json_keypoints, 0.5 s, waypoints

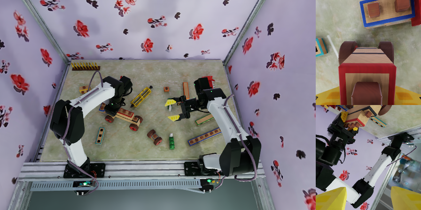R 220 -115 236, -6 92 -38, -86 -24 -44, 48. L 299 174 88, 2 26 -96, 92 -39 -9, 31. Camera -121 -44 912, 48 -3 -88, -2 -100 2
{"right": {"points": [226.8, -226.0, 282.5, 249.5, -107.4, 251.4, 190.8, -123.5, 221.3]}, "left": {"points": [296.4, 141.8, 204.2, 322.1, 163.7, 86.2, 275.0, 183.4, 90.8]}}

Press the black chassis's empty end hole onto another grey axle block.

{"right": {"points": [226.8, -226.0, 282.7, 249.5, -107.4, 251.6, 190.8, -123.5, 221.5]}, "left": {"points": [293.5, 142.8, 196.6, 302.5, 171.0, 79.9, 284.1, 178.5, 82.0]}}
